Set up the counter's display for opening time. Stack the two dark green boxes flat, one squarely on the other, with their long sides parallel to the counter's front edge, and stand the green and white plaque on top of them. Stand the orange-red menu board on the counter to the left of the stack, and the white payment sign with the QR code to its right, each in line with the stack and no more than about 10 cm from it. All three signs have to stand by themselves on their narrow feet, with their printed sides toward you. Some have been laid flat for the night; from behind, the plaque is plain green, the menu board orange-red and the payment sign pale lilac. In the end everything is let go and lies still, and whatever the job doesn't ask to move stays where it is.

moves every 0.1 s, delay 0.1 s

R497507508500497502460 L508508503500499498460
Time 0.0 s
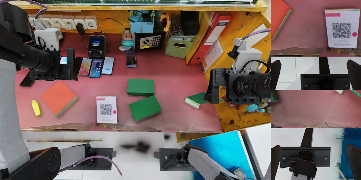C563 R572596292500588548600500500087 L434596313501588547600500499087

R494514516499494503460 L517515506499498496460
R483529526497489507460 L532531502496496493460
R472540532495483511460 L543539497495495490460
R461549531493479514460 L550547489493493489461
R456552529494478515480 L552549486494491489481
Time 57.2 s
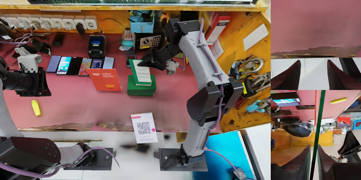C563 R505613341436577499496496400008 L404619308501591541600500498034

R502498498
R502498498
R501498498
R501498499
hold
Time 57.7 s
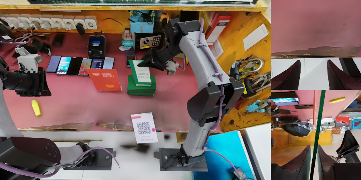C563 R505612340436576499497496400008 L404619308501591541600500498034

hold
hold
hold
R501500500500500500540
R501500500500500500540
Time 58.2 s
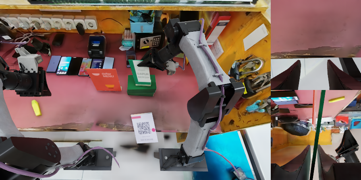C563 R505612340435576499498497400013 L404619308501591541600500498034

R501501501500500499540
R502503501500501499514
R502504502500501499508
R502504501
R501503501
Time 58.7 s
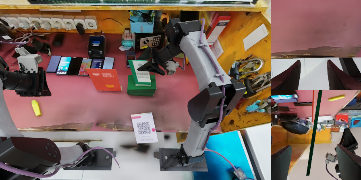C563 R505611339434575499498497400059 L404619308501591541600500498034

R501502501
R501502501
R508492501
R515481501501501498500
R513470503515497493500
R505469507528492488500
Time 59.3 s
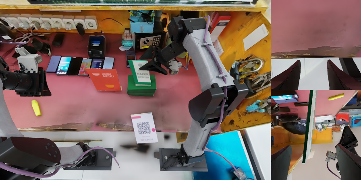C563 R508607339435576500496497400059 L404619308501591541600500498034

R493477503534488482500
R484476501539485479500
R477475496540484476500
R477477496540486474500
R479481492539487471500
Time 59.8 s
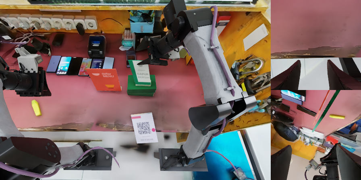C563 R503597340449582527515539409059 L404619308501591541600500498034

R481487487537489469500
R489509471528489463500
R497527461521490457500
R511544454511490454500
R522553453506490454500
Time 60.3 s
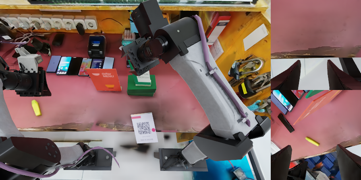C563 R493596325472582549552556436059 L404619308501591541600500498034

R531556452502489455500
R532554451500487456500
R532548451500484456500
R530544453502481457500
R526538457505477459500
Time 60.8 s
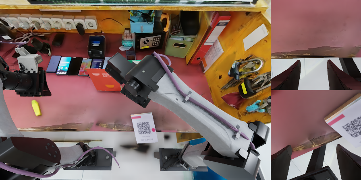C563 R502619300512590542585512449059 L404619308501591541600500498034

R523533461507475461500
R516527466511472464500
R509524469514469466500
R500522472517466469500
R494522473519464471500
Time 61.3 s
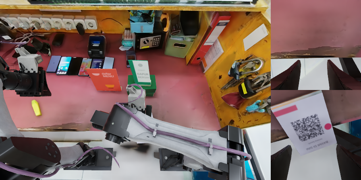C563 R508634279533577555594471484059 L404619308501591541600500498034

R488522474521463475500
R483522473522462478500
R480521470523461482500
R479521467524460485500
R480522463524459488500
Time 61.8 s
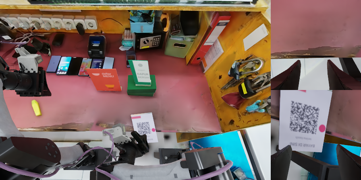C563 R504645263517554582579443521059 L404619308501591541600500498034

R481523461524458490500
R486526459524458491500
R490527458524458491500
R501534468525463485500
R510540478527468481500
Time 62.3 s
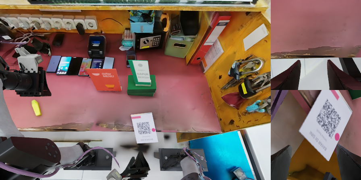C563 R501657246475533591550424541059 L404619308501591541600500498034

R524539504527486475500
R532535523525501472500
R537526536521515473500
R542520542517525474500
R535513539513523480500
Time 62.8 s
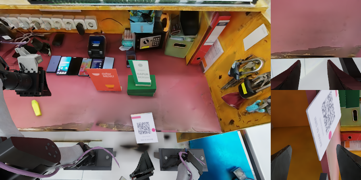C563 R512671250476514596514403518059 L404619308501591541600500498034

R527508534509517486500
R515504520505508491500
R507502510503502494500
R503502503503499495500
R502502502503498495500
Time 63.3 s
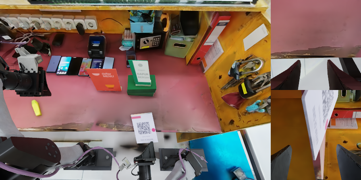C563 R520673260497509600504401509059 L404619308501591541600500498034

R502502502503498496500
R502502502503498496500
R501501501502498497500
hold
hold
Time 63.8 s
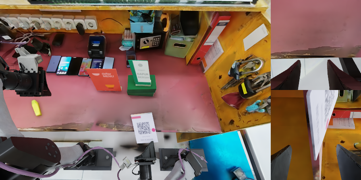C563 R521674260497508600502400508059 L404619308501591541600500498034

hold
hold
hold
hold
hold
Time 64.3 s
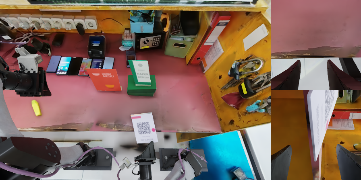C563 R520674260496507600501400507059 L404619308501591541600500498034

R499498511500500499496
R498497521
R498497525
R495496523
R492495517
R491495514499499503500
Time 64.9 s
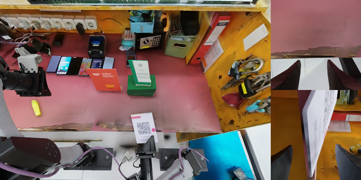C563 R522674268497506600497400506056 L404619308501591541600500498034

R492496508499499503500
R494498504499499504500
R495499501499500504500
R496499501499501505500
R497499501498501505500
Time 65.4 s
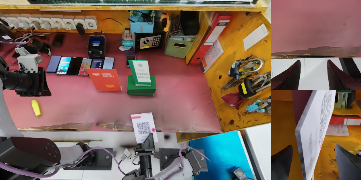C563 R520673271495505600496400505056 L404619308501591541600500498034

R497499501498501505500
R497499501499501504500
hold
hold
hold
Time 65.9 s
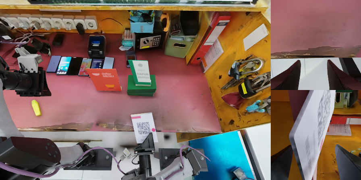C563 R520672271495506600499400506056 L404619308501591541600500498034

hold
R499500499500500501460
R500500499500500501460
R500500500500500500461
R500500500500500500483
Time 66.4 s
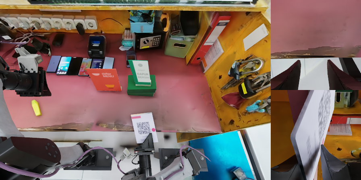C563 R520672271495505600499400505015 L404619308501591541600500498034

R500503499499501502488
R500503499499501502488
R500503499499501502488
R500497499
R500491499
R501483500
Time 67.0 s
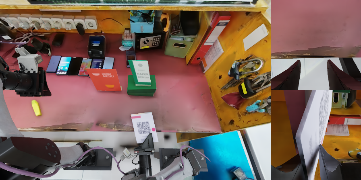C563 R520671271495505600498400505012 L404619308501591541600500498034

R501477500
R502470500
R504465501
R506474501501500496491
R506486501501500496491
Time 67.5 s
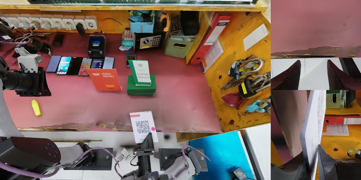C563 R518662270495507600504400507010 L404619308501591541600500498034

R505493501501501495491
R505494501502501494491
R505494501502500494491
R505495501502500494491
R504497501501501496491
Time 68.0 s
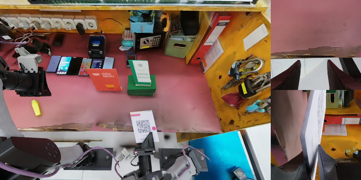C563 R519660271495507600503400507010 L404619308501591541600500498034

R503498500
R502499500
hold
hold
hold
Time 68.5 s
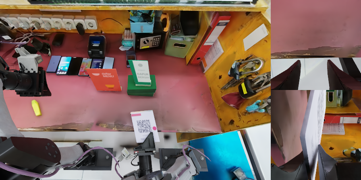C563 R519659271496506600501400506010 L404619308501591541600500498034

R503492503499504507491
R505485506498508514491
R507484510498513526491
R508487512498517534491
R508492512499519538491
R507493511500520541491
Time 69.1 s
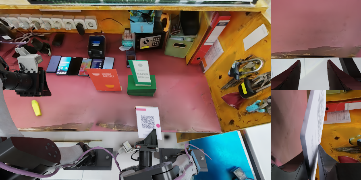C563 R523653274509507599519402505010 L404619308501591541600500498034

R505493511501521541491
R504493511502522541491
R505493512504524539491
R506492513505525537491
R508492514505528535491
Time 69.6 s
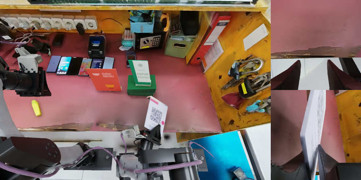C563 R529649280535514593558419490010 L404619308501591541600500498034

R509491514505529533491
R510491515503531529491
R511492515501532526491
R513491516498533523491
R514490516497533522491
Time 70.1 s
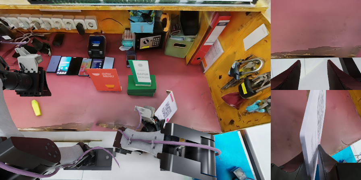C563 R536646286564528571571444458010 L404619308501591541600500498034

R517488517497532521491
R518486517498530521491
R520484517502529522491
R521482517506529522491
R521482516510529521491
